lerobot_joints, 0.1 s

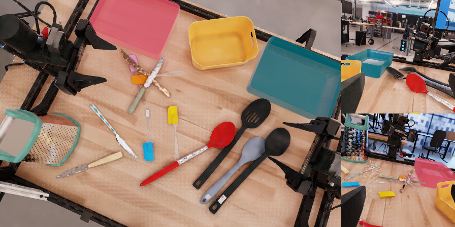R joints -10 0 2 -5 -10 -13, 14 -223 189, 1 100 -5, 98 0 22, 80. L joints -5 0 1 1 -17 -6, 28 225 208, 20 -98 5, -97 -19 11, 80. Camera -102 6 700, 15 6 -99, 39 -92 0
{"right_j1.pos": -10.0, "right_j2.pos": 0.2, "right_j3.pos": 1.9, "right_j4.pos": -5.4, "right_j5.pos": -9.8, "right_j6.pos": -13.0, "right_grip.pos": 100, "left_j1.pos": -4.5, "left_j2.pos": 0.0, "left_j3.pos": 1.0, "left_j4.pos": 1.0, "left_j5.pos": -16.7, "left_j6.pos": -5.7, "left_grip.pos": 100}

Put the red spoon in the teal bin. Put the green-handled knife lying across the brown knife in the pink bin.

{"right_j1.pos": -0.7, "right_j2.pos": 5.3, "right_j3.pos": 2.4, "right_j4.pos": -2.3, "right_j5.pos": 2.2, "right_j6.pos": -8.9, "right_grip.pos": 91, "left_j1.pos": -5.5, "left_j2.pos": 3.8, "left_j3.pos": 2.5, "left_j4.pos": 0.5, "left_j5.pos": -19.0, "left_j6.pos": -8.0, "left_grip.pos": 92}
